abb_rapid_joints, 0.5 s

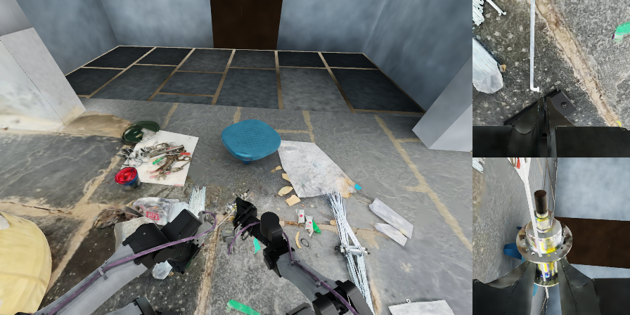R joints 25 76 29 40 -24 -92, 355 -44 219, 65 75 -12, 9 8 99, 22. L joints -41 66 66 -72 2 -4, 143 114 188, 20 -22 -95, -61 -79 5, 2. Camera -44 -53 876, 70 2 -71, 3 -100 0
T_ROB_R: MoveAbsJ [25.2,75.9,28.9,39.8,-23.8,-92.2], vmax, fine, tool0;
T_ROB_R: g_MoveTo 22.4;
T_ROB_L: MoveAbsJ [-40.9,65.9,65.8,-72.5,1.9,-4.2], vmax, fine, tool0;
T_ROB_L: g_MoveTo 2.3;

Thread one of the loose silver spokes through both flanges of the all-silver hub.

T_ROB_R: g_MoveTo 0.0;
T_ROB_L: MoveAbsJ [-41.0,68.1,68.0,-71.1,-0.8,-1.6], vmax, fine, tool0;
T_ROB_L: g_MoveTo 2.0;
